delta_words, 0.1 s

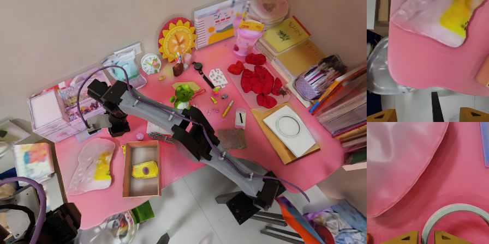R -262 664 249, -39 90 -21, -42 3 91, 6. L -278 470 -30, -23 91 35, 84 0 55, 37. Camera 702, 0 92 40, 100 0 0

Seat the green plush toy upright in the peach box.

R right 18 up 47 near 1 tipaway 1 cw 2 tipleft 2 close 6 L right 18 down 7 away 35 tipaway 2 cw 7 tipleft 1 open 10
